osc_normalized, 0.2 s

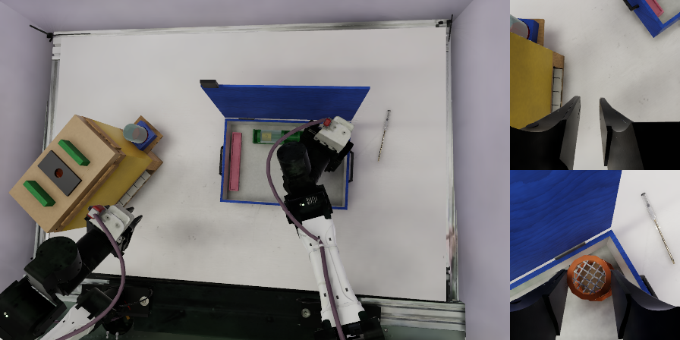R 452 -260 102, 76 -43 -49, -50 -87 -1, 46. L 257 159 223, 66 -36 -66, -58 -80 -14, 21. Camera 327 -194 896, 5 13 -99, 4 -99 -13

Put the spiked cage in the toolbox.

[0.000, 0.000, -0.009, 0.008, -0.003, 0.007, 1.00, 0.000, 0.000, 0.000, 0.000, 0.000, 0.000, 0.59]
